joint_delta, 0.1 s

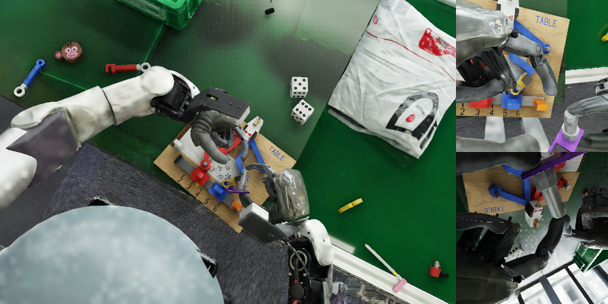R joints -12 -4 24 -84 39 11 -24, 345 -31 174, -2 89 -46, 87 24 42, 47, tips 95 92 104, 39 154 136, 15 103 70, -4 109 76, -20 104 68. L joints -55 10 -58 -50 39 -48 20, 378 23 190, -75 -62 -23, -63 55 56, 38, tips 96 -102 97, 41 -150 135, 15 -102 70, -3 -112 70, -17 -107 70. Camera 141 -94 1157, 24 13 -96, 47 -88 0

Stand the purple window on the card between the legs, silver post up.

R475499524532481479477453i500500500m500500500 L499500499500501501499497t500499500i500500500m500500500
